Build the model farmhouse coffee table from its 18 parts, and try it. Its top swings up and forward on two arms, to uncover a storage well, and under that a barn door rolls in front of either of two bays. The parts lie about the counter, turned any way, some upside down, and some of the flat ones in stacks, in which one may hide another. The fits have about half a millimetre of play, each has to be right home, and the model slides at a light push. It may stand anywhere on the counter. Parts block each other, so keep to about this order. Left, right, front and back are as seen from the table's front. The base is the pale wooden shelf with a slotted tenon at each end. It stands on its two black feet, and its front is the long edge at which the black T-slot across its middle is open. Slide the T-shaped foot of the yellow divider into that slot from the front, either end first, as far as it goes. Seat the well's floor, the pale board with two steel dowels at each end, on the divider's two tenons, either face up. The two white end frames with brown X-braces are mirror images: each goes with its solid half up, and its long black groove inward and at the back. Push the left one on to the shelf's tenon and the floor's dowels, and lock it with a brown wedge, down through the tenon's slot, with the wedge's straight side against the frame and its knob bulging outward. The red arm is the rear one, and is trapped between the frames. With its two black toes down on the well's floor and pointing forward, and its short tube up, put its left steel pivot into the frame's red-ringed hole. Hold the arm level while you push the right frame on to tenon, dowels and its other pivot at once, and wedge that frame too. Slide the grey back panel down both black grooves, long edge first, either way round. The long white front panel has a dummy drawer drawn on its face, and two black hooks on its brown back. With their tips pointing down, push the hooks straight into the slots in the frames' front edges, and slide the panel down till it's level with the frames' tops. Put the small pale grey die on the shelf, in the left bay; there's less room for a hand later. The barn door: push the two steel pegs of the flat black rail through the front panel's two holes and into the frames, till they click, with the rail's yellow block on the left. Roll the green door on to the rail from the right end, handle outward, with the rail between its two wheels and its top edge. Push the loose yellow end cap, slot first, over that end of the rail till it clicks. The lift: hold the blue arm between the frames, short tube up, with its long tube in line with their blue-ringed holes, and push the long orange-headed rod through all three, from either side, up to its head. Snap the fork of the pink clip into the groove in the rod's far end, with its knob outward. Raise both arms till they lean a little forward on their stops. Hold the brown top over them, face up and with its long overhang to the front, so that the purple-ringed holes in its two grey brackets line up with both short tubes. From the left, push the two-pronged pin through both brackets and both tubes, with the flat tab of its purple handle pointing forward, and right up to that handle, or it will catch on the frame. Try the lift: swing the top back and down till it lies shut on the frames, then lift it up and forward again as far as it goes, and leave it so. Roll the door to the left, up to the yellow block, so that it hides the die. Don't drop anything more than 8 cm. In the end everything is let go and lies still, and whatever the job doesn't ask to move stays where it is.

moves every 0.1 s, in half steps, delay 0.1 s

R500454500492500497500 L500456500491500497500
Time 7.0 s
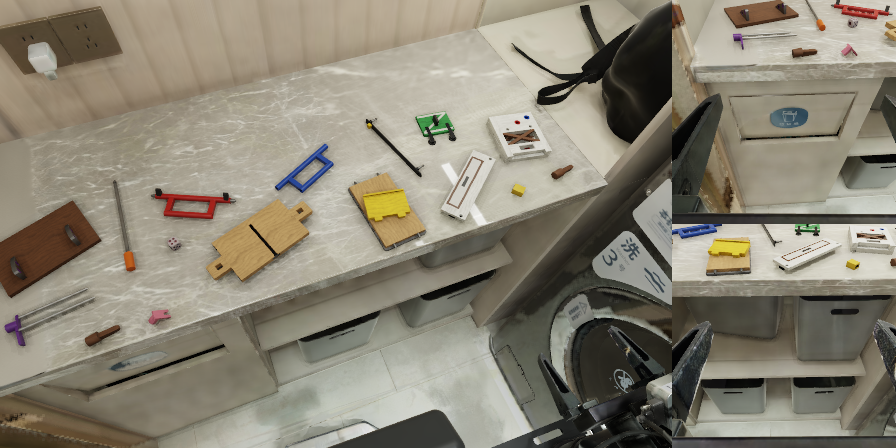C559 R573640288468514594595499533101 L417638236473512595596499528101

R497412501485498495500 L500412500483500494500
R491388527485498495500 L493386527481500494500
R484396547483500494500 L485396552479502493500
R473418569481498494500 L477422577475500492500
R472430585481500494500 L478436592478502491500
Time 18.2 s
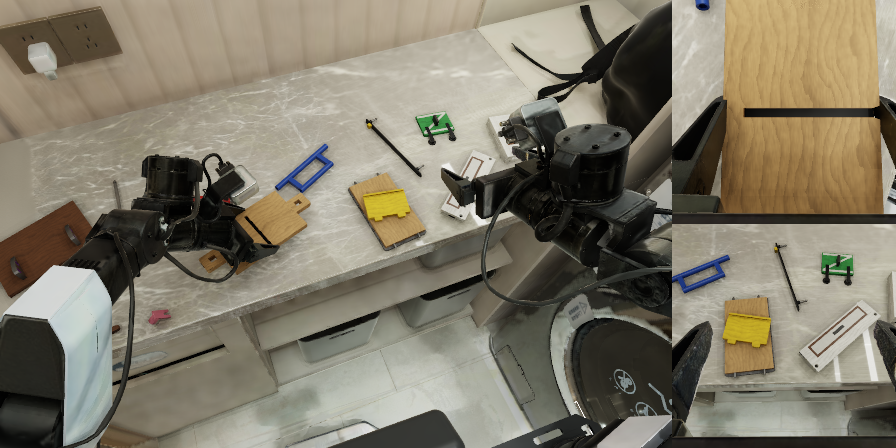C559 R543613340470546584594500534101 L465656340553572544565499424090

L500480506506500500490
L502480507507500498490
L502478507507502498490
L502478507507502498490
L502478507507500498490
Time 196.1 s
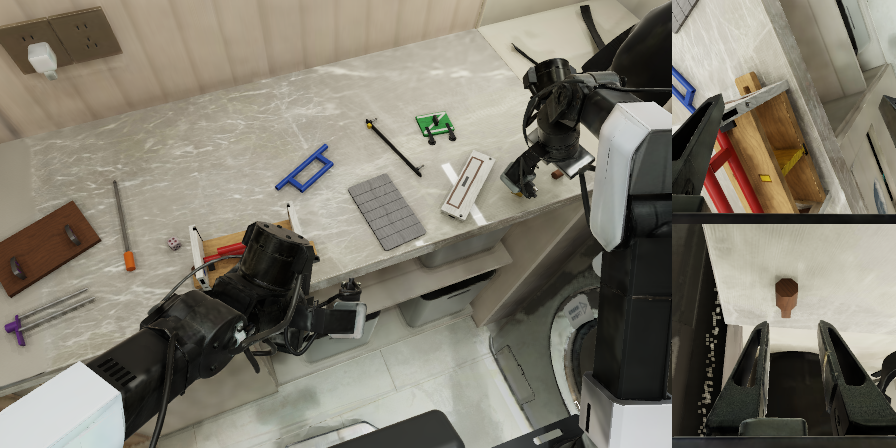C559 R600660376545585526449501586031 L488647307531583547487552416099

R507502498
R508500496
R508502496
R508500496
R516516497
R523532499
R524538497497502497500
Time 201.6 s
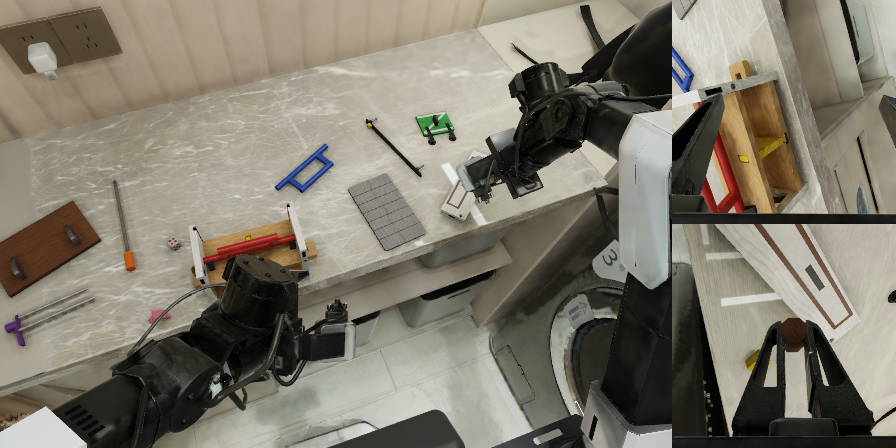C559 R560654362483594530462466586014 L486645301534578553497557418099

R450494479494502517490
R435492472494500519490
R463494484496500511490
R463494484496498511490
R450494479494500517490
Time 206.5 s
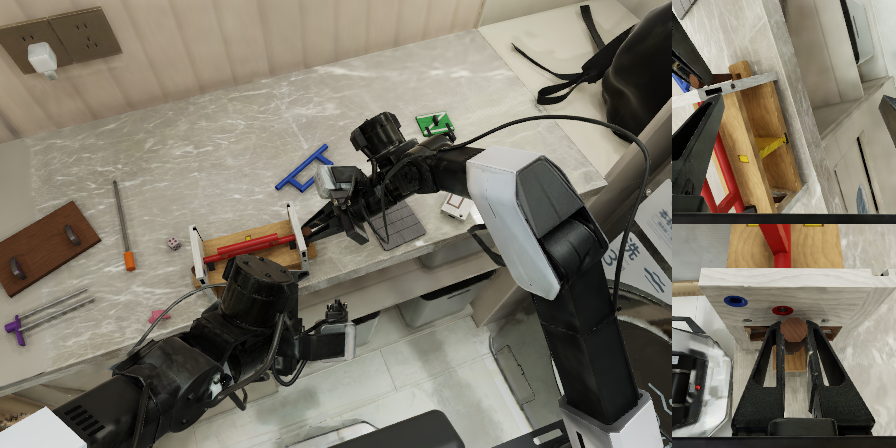C559 R484652334417549475471500596015 L486645301534578553497557418099

R503506503
R505502504
R505502504
R505502504
R505502504
R505502504
R505500504
R504500506
R504502506
R505502504
R505502504
R505500504
R503506503
R503510503
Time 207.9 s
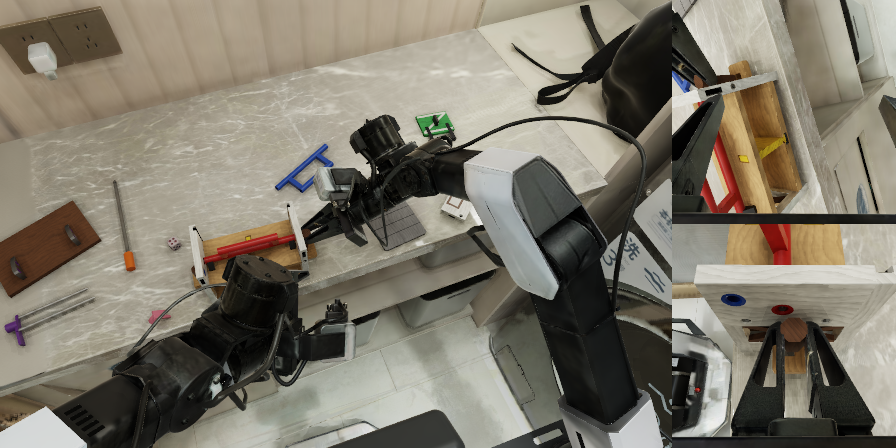C559 R483653333417549474471500596015 L486645301534578553497557418099

R503514503
R503518503
R505520504
R504522506
R504516506
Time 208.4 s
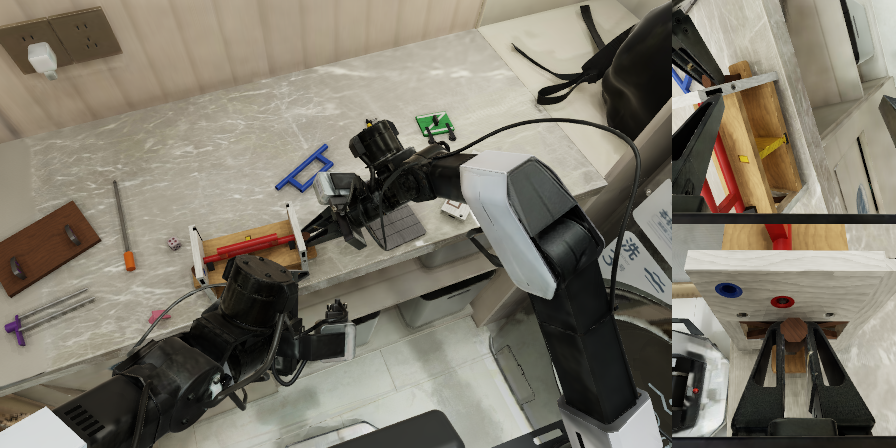C559 R483656333417549474471500596015 L486645301534578553497557418099

R504516506
R504516506
R505520504
R503522503
R503516503
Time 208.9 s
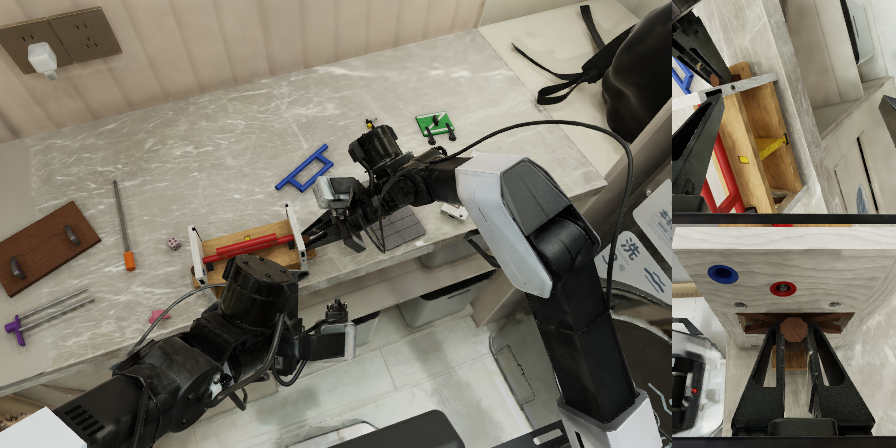C559 R483658333416548474470500596015 L486645301534578553497557418099

R505510504
R505510504
R505510504
R505510504
R505510504
R505508504
R504508501
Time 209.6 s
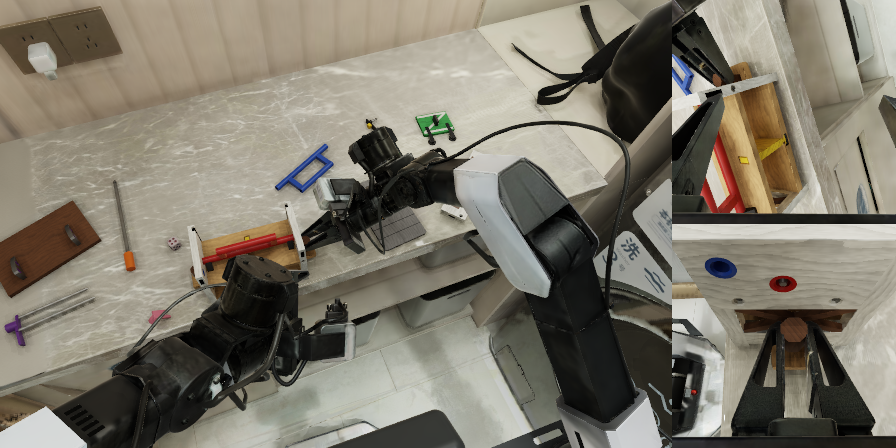C559 R483659333416548474470500595015 L486645301534578553497557418099

R502506501
R504506501
R504508501
R503506503
R504508501
R503506503
R504506501
R503506503
R503506503
R502506501
R500500500500500500514
R499494497499498502511
R501494498499500502507
R500492500
R500492500
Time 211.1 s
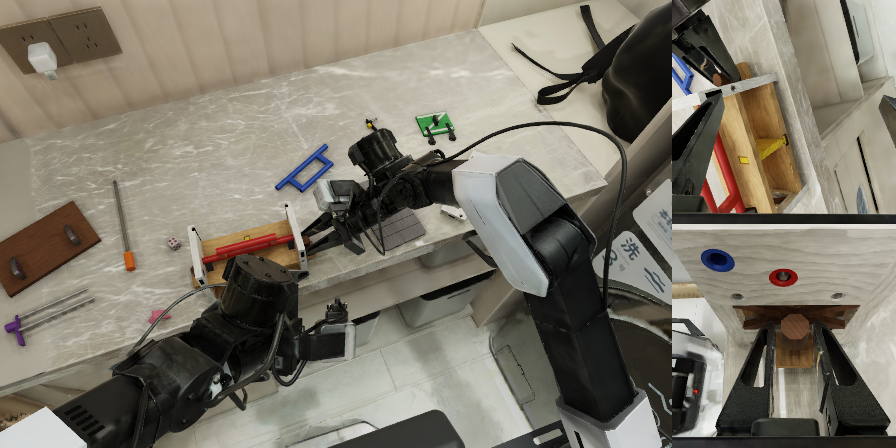C559 R483660333416548474470501596024 L486645301534578553497557418099

R499490502
R516480508 L473488499496498494500
R534470513 L446474499490496491500
R536466518 L436472504490494491500
R532468519504512501500 L436468508493494489500
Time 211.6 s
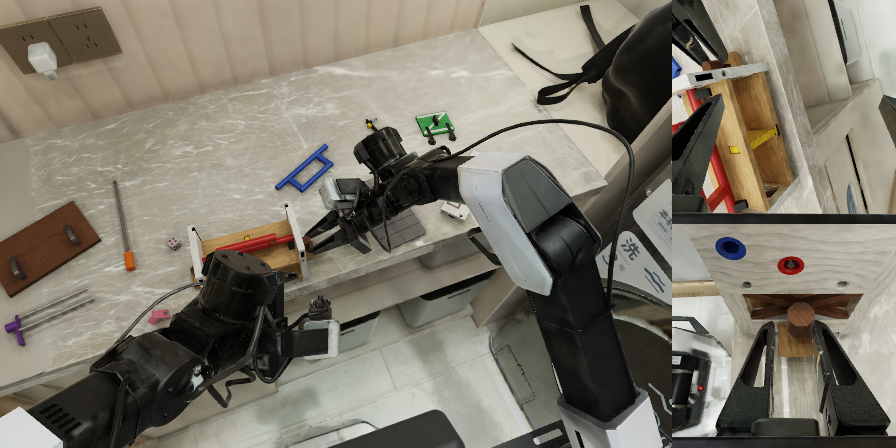C559 R487658334417548473470502595024 L479643300537579549501552415099

R527474513502518501500 L430472508491494489500
R527476509502518501500 L426474507490494491500
R531476508502522501500 L424478513489492488500
R534474507502526501500 L423484517487492487500
R533470502504526501500 L422490519487492489500
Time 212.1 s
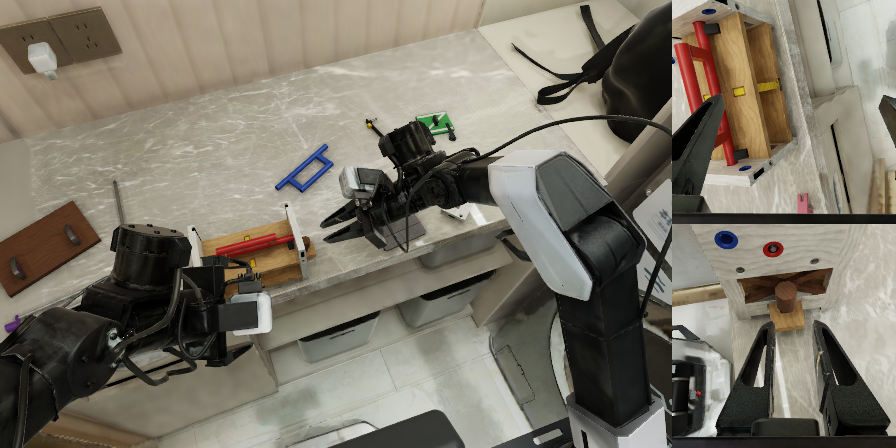C559 R493654336413549488488502599024 L463638301545579542509542410099

R535468501504524501500 L425496524485492487500
R538468500502524501500 L425504530484492484500
R537468502502524501500 L427508531484492486500
R542464499504526501500 L431518536482490486500
R549462497504530501500 L438528543480490483500
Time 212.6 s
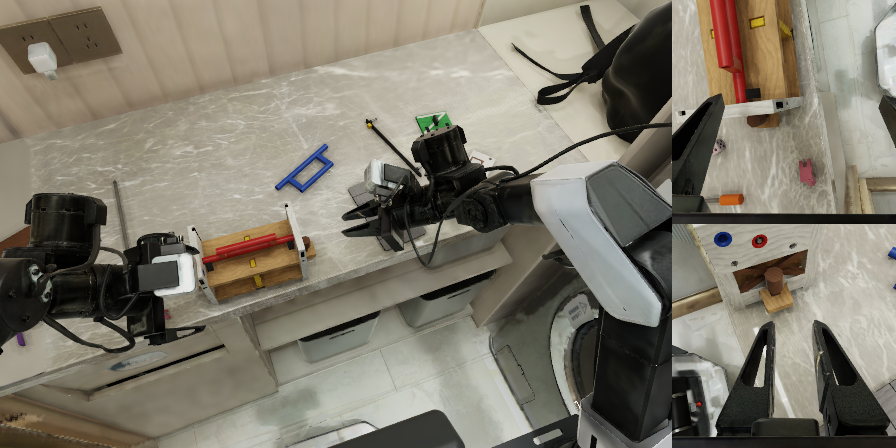C559 R502648336413549508510502600024 L448638307554578533518527406099

R543464497504524501500 L448530538484492486500
R544464495502524501500 L464542539482492484500
R549460497502528501500 L477550543479492480500
R543464497504524501500 L483546539484494486500
R547458497504526501500 L497552535484494486500
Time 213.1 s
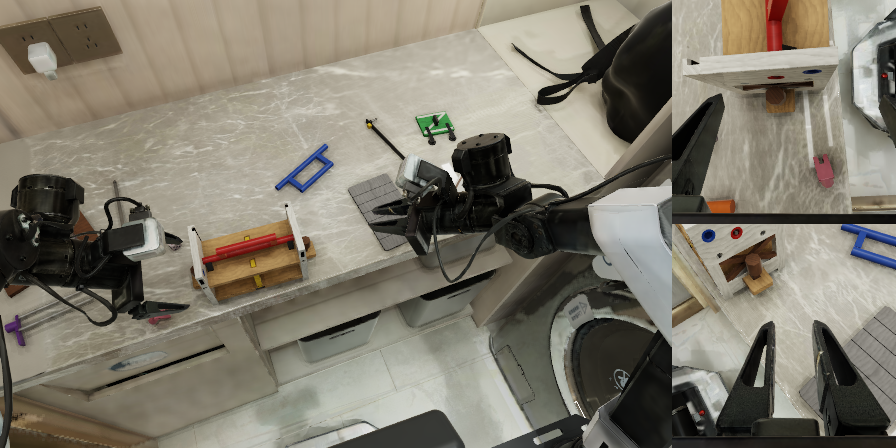C559 R512641336418550527532501595024 L440649316563574524526509404099

R559454494502532501500 L512552535484494484500
R542464495504522501500 L509534524490496491500
R542464493504522501500 L502518507
R555468493498532499500
R560454490502536501500 L500492500
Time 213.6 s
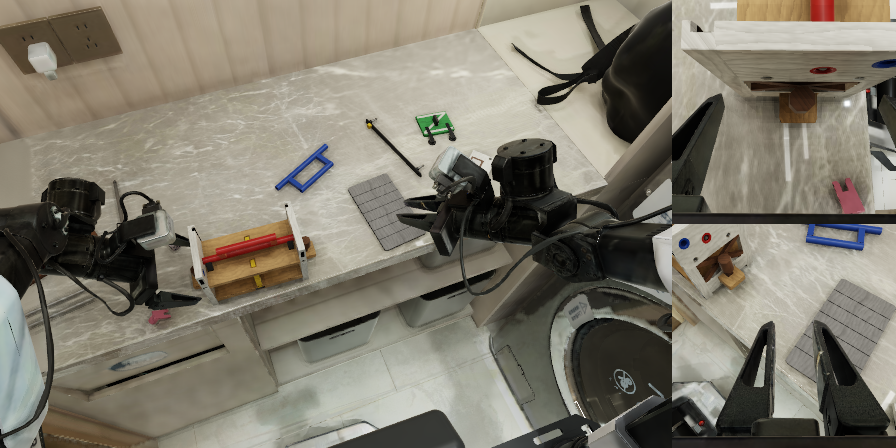C559 R524634335428551546555502583024 L441656321568571521530499404099

R554454490504532501500 L500494500
R537470491502522501500
R530476493502520501500
R528478492500520500500
R524478491500518500500
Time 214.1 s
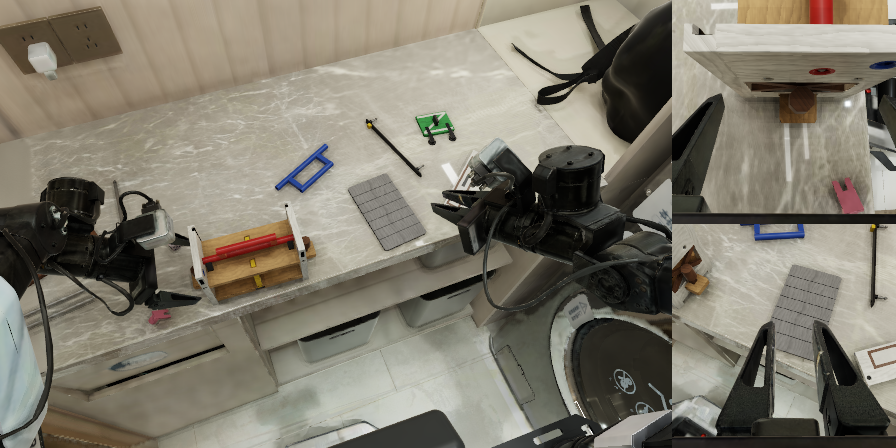C559 R534628334441551562573501568024 L441656321568571521530500404099

R515480492502512501500
R513482494504512501500
R514482496502514501500
R512482496502512501500
R512484496502512501500
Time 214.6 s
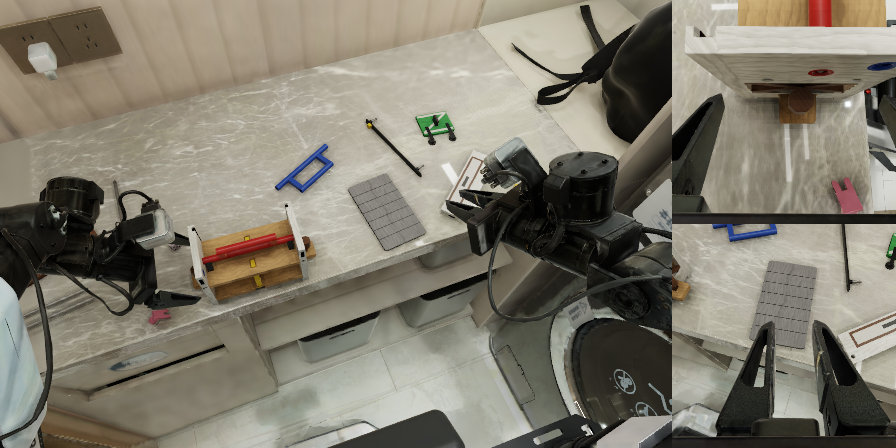C559 R538625333450551569581500558024 L441655321568571521530500404099

R512482496502512501500
R508484496502508501500
R503486497
R501492496
R501492496
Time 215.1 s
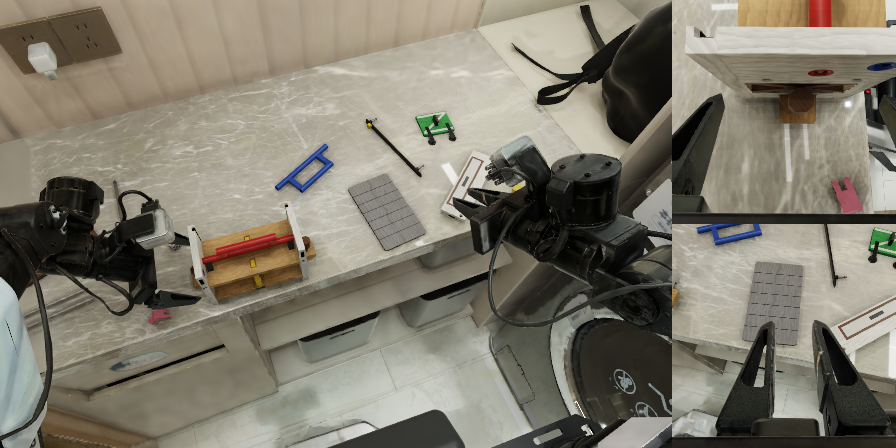C559 R539624333454551573584500553024 L441655321568571521530500404099

R501492498
R501492498
R501492498
R501492498
R503494499
R503494499
R503494499
R501492498
R501492498
R503494499
R503494499 L513512504
R503494499 L525522508501500503500
R501492498 L524520504
R501494498 L519520500
R501494498 L514520502
R501494498 L510516501
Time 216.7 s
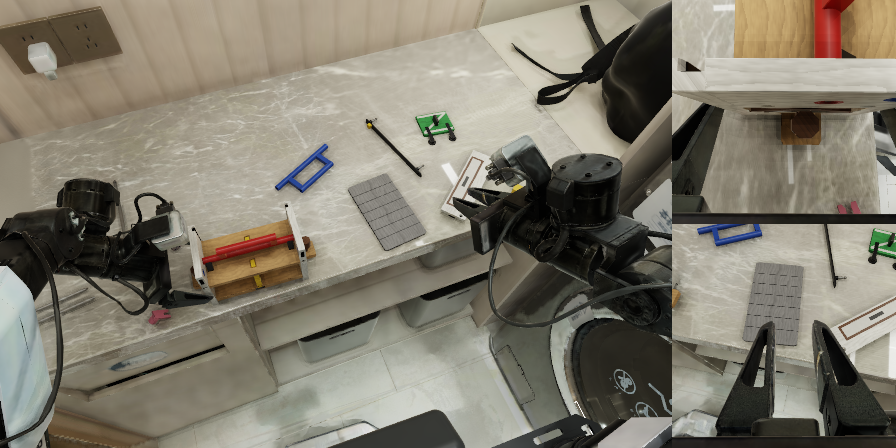C559 R539624333454551573584500553024 L445659322567571522530501405099

R503494499 L507508498
R503494499 L503504499
R503494499 L503506499500500500460
R501494498 L502504501500500500460
R501494498 L502504501500500500460
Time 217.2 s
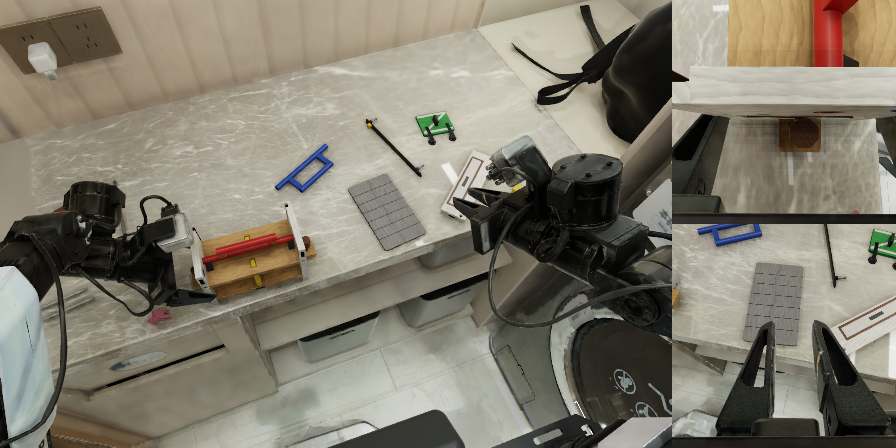C559 R539623333454551573585500553024 L446660322567571522530501405090

R501496498 L501504498498500499460
L500504500500500500460
L496500499500492500490
L490498499500486500490
L489498496500482500490
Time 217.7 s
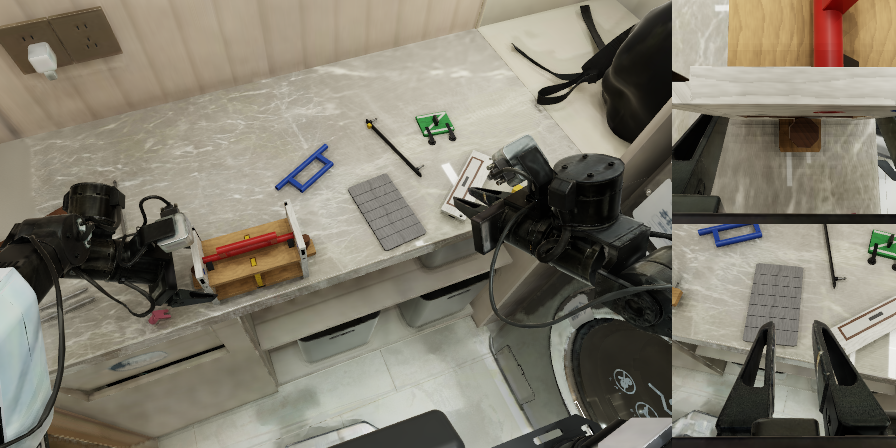C559 R539623333454551573585500553024 L446660322567570525534501406090

L489500494500480500490
L487500494499480502490
L487500494499482502490
L491500495500482500490
L493500496502482501490
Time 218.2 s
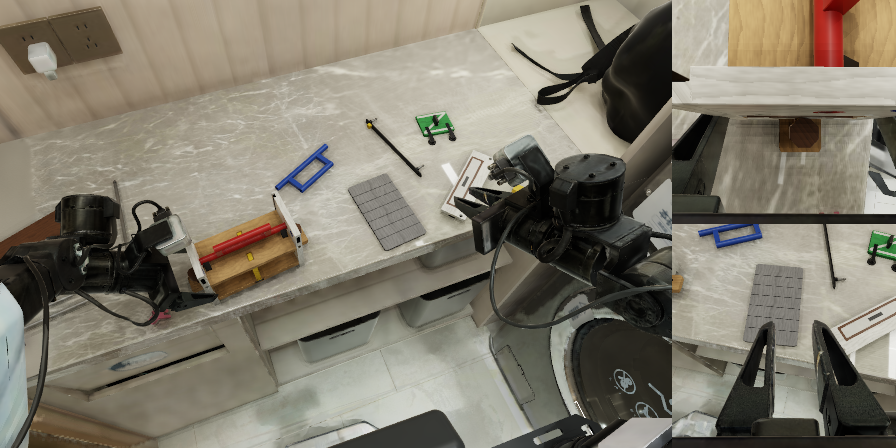C559 R540623333454550573585500553024 L445660322562570535549500413090

L493500496502482501490
L493500496500482500490
L495500496500482500490
L495500496500482500490
L495500496501482503490
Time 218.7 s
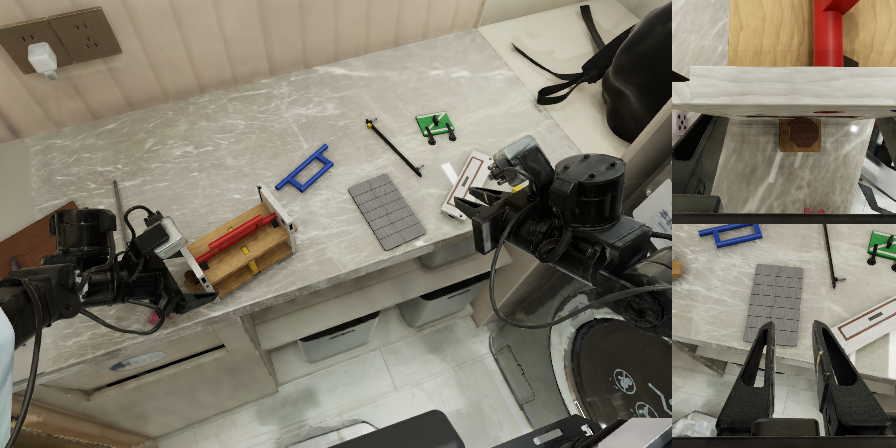C559 R540623333454550573585500553024 L443660321555570545563500422090

L495500496501482503490
L495500496500482500490
L494500498500482500490
L494500498502482501490
L496500499502482501490
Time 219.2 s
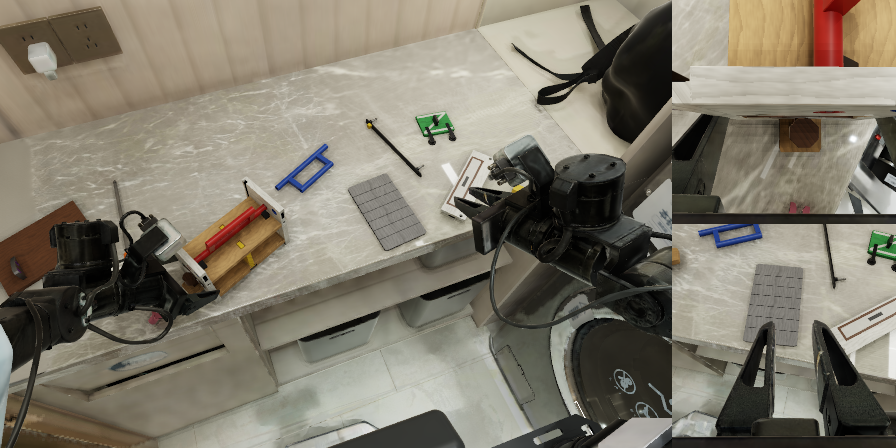C559 R540623333454550573585500553024 L442660321547570553574500433090

L496500499500482500490
L496500499500482500490
L498500499499490502490
hold
hold
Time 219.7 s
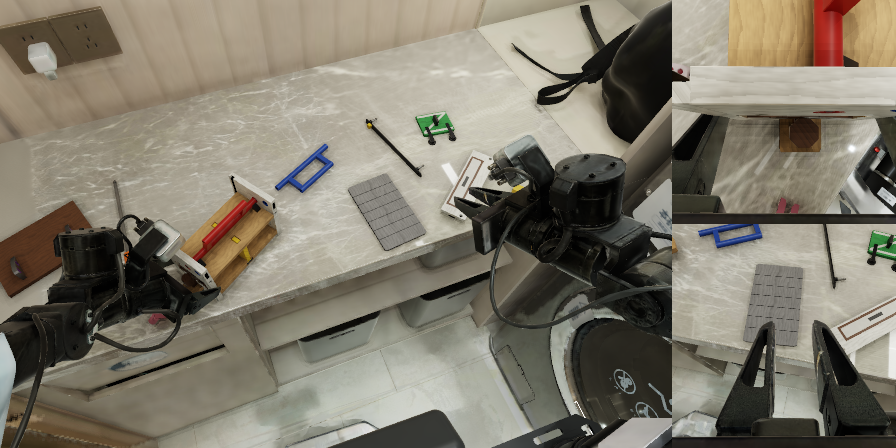C559 R540623333454550573585500553024 L442660321541570558581500442090

hold
hold
hold
hold
L500504500500500500514
L500506500499500502512
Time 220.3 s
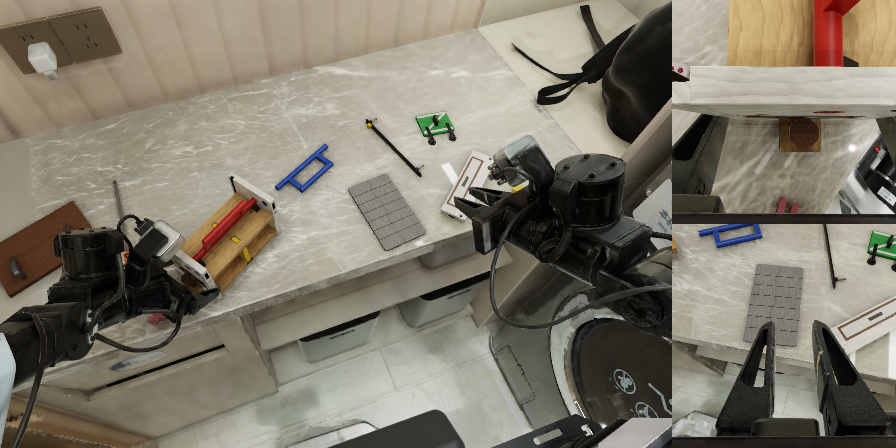C559 R540623333454550573585500553024 L441660321541571558581500442091

L500504500499500502510
hold
L504502501
L504504499
R487524515487502494540 L494486485
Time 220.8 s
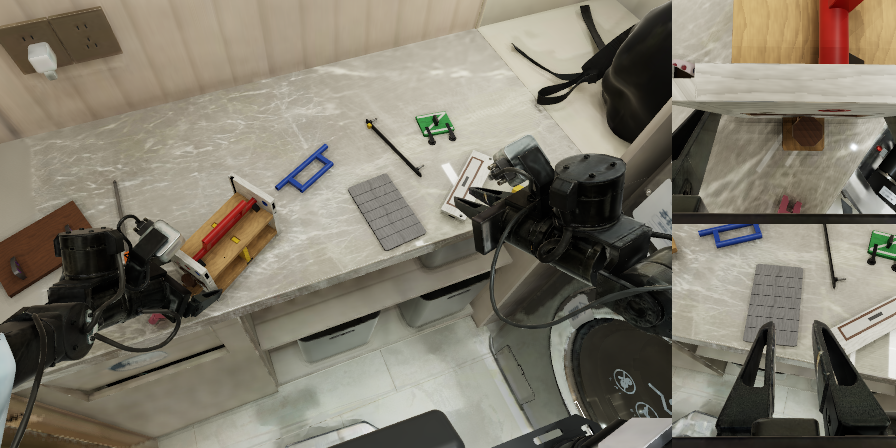C559 R540623333454550573585500553024 L441660321540571558582501443101

R475548530475504487540 L482466471
R477544526480502489540 L484468478
R475544525482502490540 L484466478502496494500
R469546530481502487529 L487466468500494487500
R465556537479502487512 L485466463498490487500
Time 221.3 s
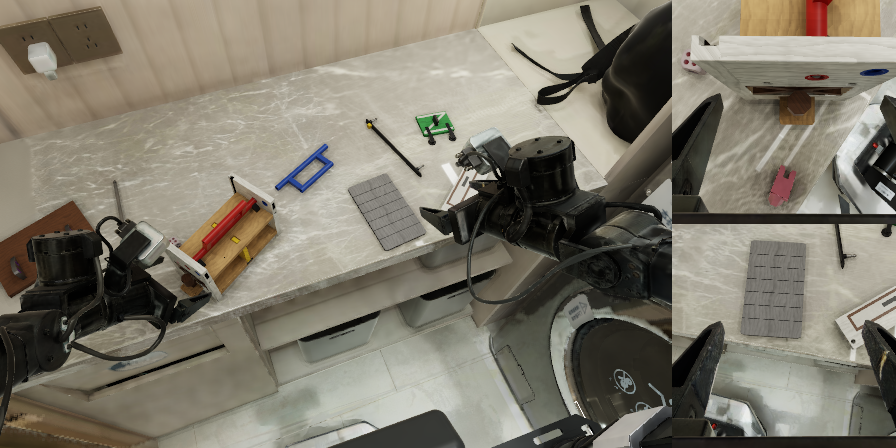C559 R534633339461566565586501550097 L438653315542570558583498444101

R465560535478502489500 L495460469502486486460
R465558537478502489500 L508460469502486482460
R465556537479502487500 L516462471502486482460
R465558537479504487500 L525464483502486482460
R465558537479504487500 L535468488502486480463
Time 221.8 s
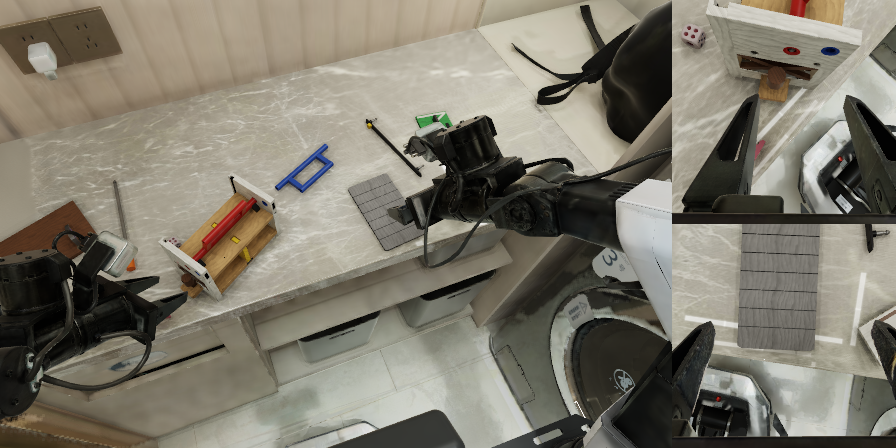C559 R527647348471581552588502547098 L439643308542564565589485457038

R465558537478502489500 L540474492502488482480
R465558537475502487500 L554480501502486480494
R467558537473504485500 L570482510502482475500
R474542529481502487500 L559492507501490484500
R485520514493500496500 L559494511502494486500
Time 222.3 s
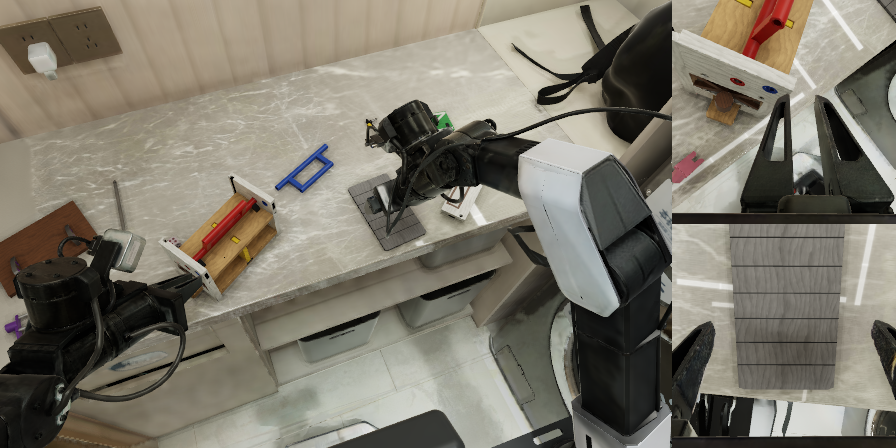C559 R520660356483592534590501544098 L451638310543555572590469470018

R492502504 L565494521502488482500
R496496501 L572496524502490482500
R496498501 L573504526499490483500
L573506533500488481500
L573506533502490482500
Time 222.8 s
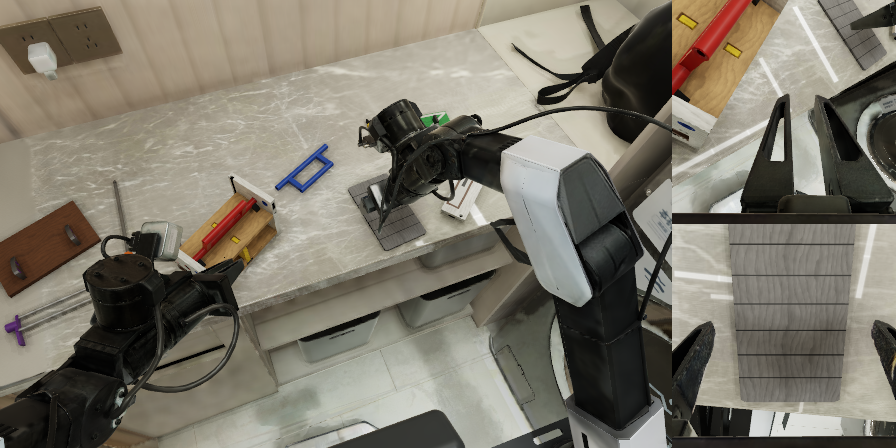C559 R519661356483593533590501544098 L466636316540547579588455483018

L571512534501490484500
L572514538501490484500
L570514538501490484500
L567520539499488483500
L563520540499488483500
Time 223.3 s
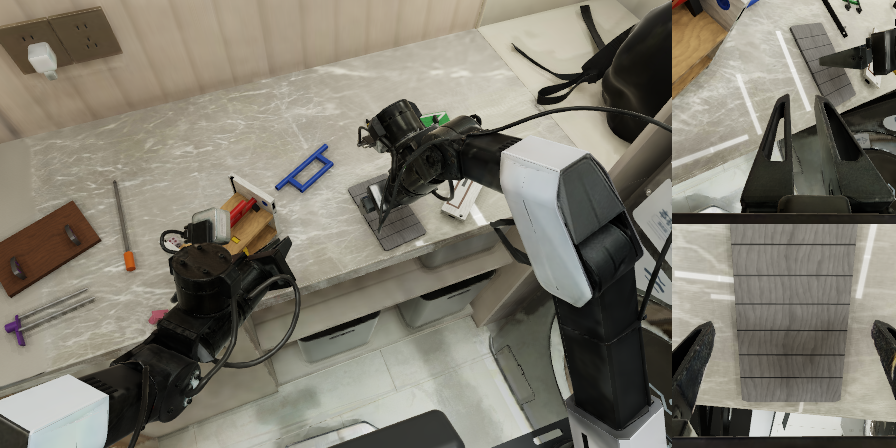C559 R519661356483593533590501544098 L480638326536541584581442494018

L557520538501492484500
L542516526501496490500
L530516523501494492500
L527514521499494489500
L525512519501496492500
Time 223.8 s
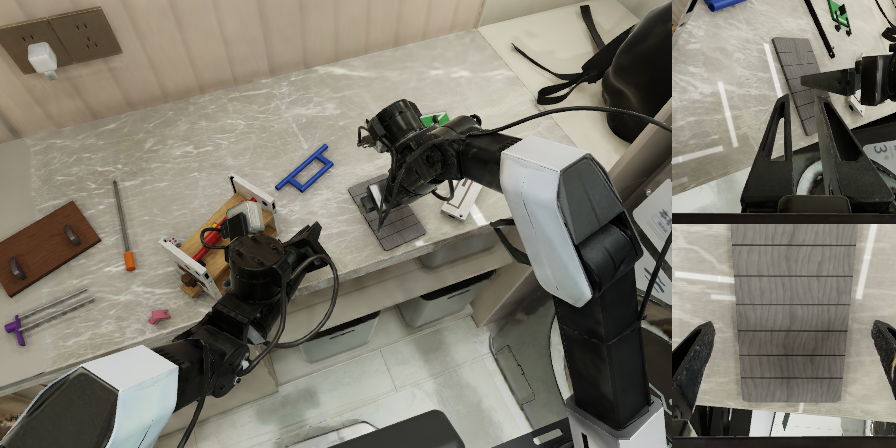C559 R519661356483593534590501545098 L489641333533537587575433500018

L520514515500496494500
L519510513500498494500
L518508510502498494500
L516508509
L516510509499498496500
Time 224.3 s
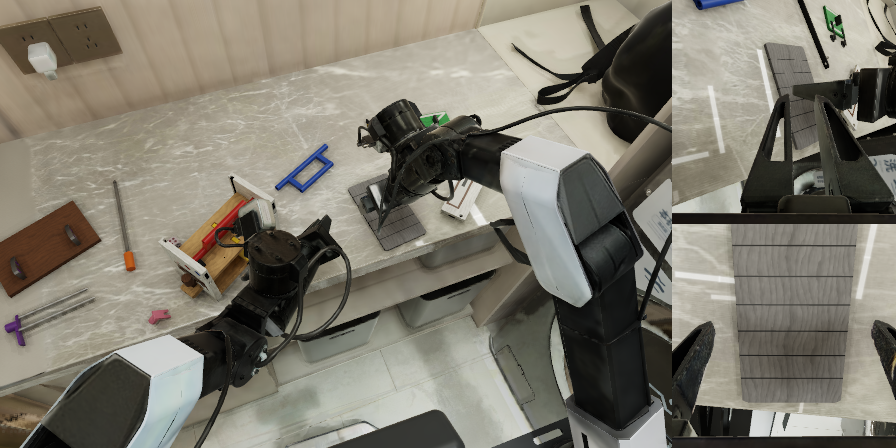C559 R519661356483593534590501545098 L492643336531535588572430502018

L515508511499498496500
L513508506
L508508501
L504504499
L504502499
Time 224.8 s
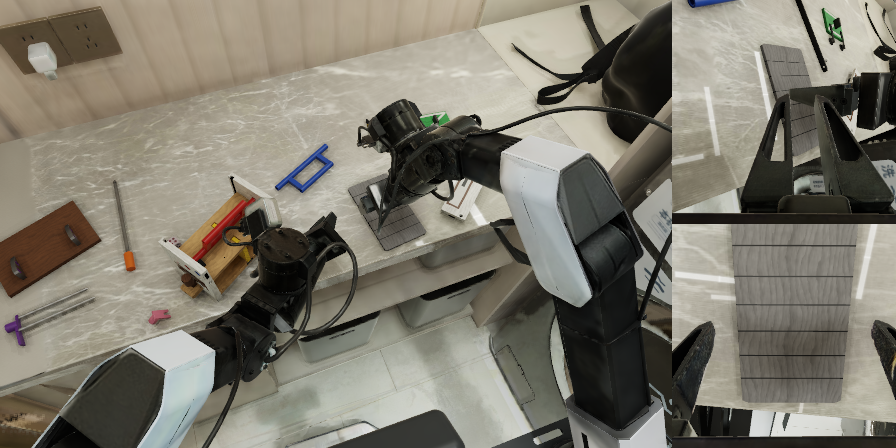C559 R519661356483593534590501545098 L494644338531534589571429503018

L504504499
L505502497
L504504499
L504502499
L505504497
L504504499
L504504499
L504504499
L505504497
L505504497
L504502499
hold
L503502499
R501516504
R503532511
R503540509
R504542506 L503502499
R503530505
R503522505
